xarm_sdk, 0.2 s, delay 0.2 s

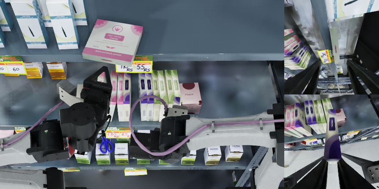R 132 -43 195, 62 -9 -78, -16 -99 -1, 21. L 193 140 387, 98 -20 -3, 0 -13 99, 62. Camera -340 44 1103, 56 0 -83, 0 -100 0
right.set_servo_cartesian([132.0, -42.8, 195.4, -179.0, -39.0, -10.1])
right.set_gripper_position(196)
left.set_servo_cartesian([192.6, 140.2, 387.4, 91.7, -7.4, 78.1])
left.set_gripper_position(590)

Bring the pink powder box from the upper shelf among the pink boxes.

right.set_servo_cartesian([130.8, -0.6, 165.3, -182.9, -40.3, -3.9])
right.set_gripper_position(90)
left.set_servo_cartesian([192.8, 147.7, 418.3, 89.9, -0.1, 76.8])
left.set_gripper_position(591)
